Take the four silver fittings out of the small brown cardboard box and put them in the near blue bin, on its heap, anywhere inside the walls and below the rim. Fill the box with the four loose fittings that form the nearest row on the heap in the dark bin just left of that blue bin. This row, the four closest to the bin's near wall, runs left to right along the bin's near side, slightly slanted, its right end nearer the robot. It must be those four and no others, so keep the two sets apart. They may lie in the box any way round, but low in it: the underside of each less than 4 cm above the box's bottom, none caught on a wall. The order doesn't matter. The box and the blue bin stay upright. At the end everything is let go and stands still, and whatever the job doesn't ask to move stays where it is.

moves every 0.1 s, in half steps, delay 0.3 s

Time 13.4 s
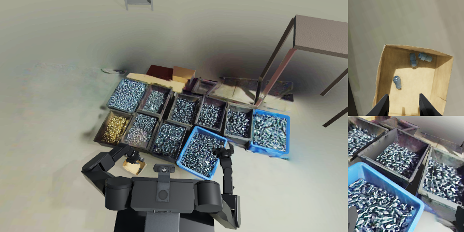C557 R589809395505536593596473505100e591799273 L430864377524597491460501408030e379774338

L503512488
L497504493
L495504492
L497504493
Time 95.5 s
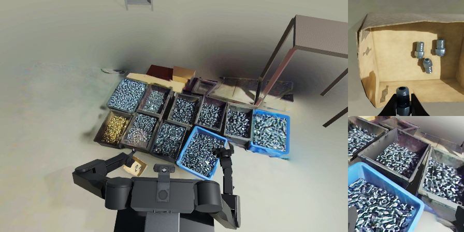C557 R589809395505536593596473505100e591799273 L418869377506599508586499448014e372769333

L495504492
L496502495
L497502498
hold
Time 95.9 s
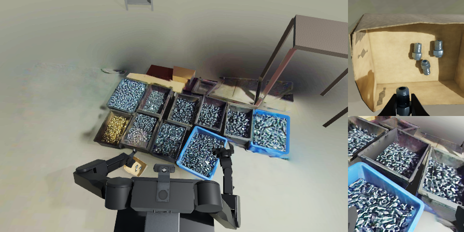C557 R589809395505536593596473505100e591799273 L418870376506600508585499448014e372770333

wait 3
L498522499
L498544499
L500568496
L507578493
L503568495
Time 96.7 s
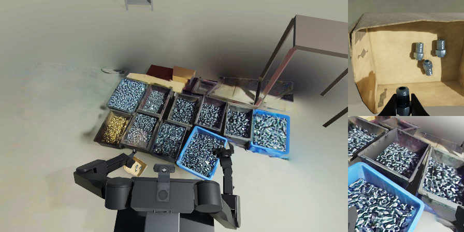C557 R589809395505536593596473505100e591799273 L416875376506599509585500447014e375773334

L495554497
L496538500
L497530501
L504516498
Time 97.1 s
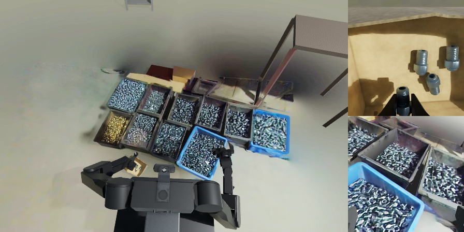C557 R589809395505536593596473505100e591799273 L417887376506600508585500447014e380778335

L507508497
L508502498
L507502500
L508502498
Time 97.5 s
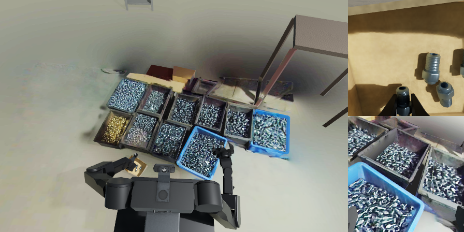C557 R589809395505536593596473505100e591799273 L416889376505600508585500448014e382780336

L507502500
L507502500
L506500499
hold
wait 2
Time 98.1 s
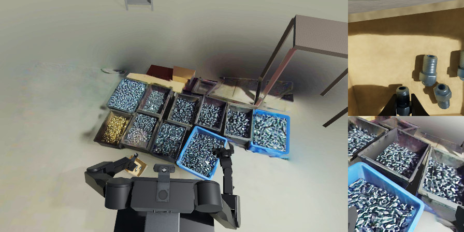C557 R589809395505536593596473505100e591799273 L417890376505600508585500448014e383781336

hold
L499500502501500498514
L499500502501500498512
L497500501500500500510
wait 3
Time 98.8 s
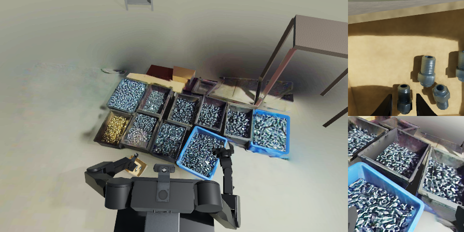C557 R589809395505536593596473505100e591799273 L417890376506600508585499447024e383781336

L498474503
L497448508502498501500
L503406511
L500384507505500496500
L514368508516502489535
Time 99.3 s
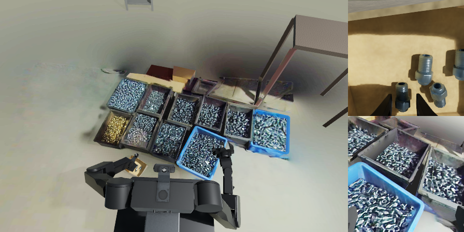C557 R589809395505536593596473505100e591799273 L418887375505600507585499447024e380778335

L529368499522502483535
L535392482521504482521
L531414477522504483500
L525444478515502488500
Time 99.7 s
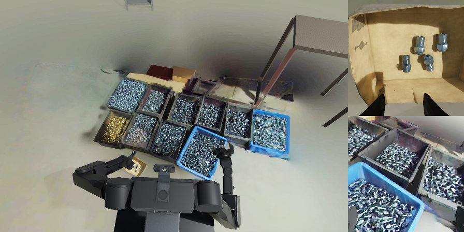C557 R589809395505536593596473505100e591799273 L417862374509598516585501448057e368767329

L515458488510502492500
L508474503508502495500
L498486503
L495492504
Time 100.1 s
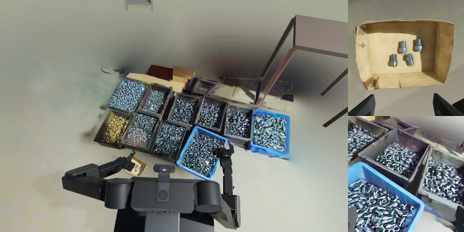C557 R589809395505536593596473505100e591799273 L422853370516596524585499447059e363761324

L497494505
L497494505
L497494505
L495494504
L498496503
hold
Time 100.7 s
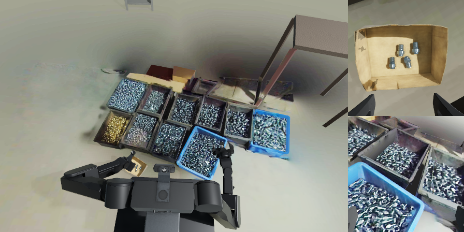C557 R589809395505536593596473505100e591799273 L422853370517596525585499447059e362761324

hold
hold
hold
hold
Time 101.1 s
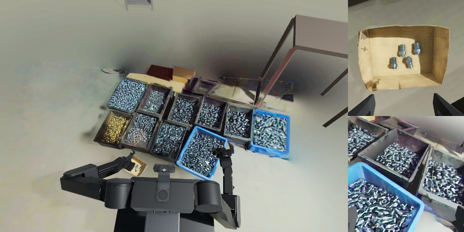C557 R589809395505536593596473505100e591799273 L421852370516595525585499447059e362760323

hold
hold
hold
hold
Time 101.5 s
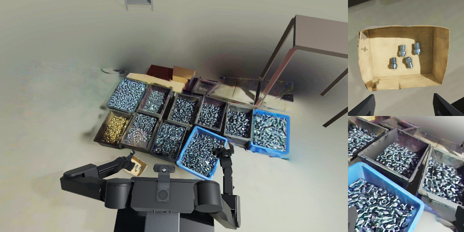C557 R589809395505536593596473505100e591799273 L421852370516595525585499447059e362760323

hold
hold
hold
hold
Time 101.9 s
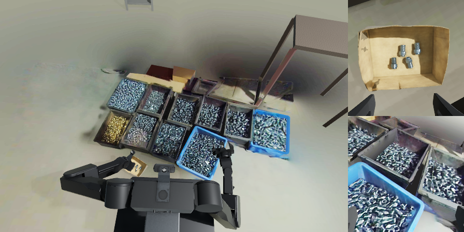C557 R589809395505536593596473505100e591799273 L421852370516595525585499447059e362760323

done
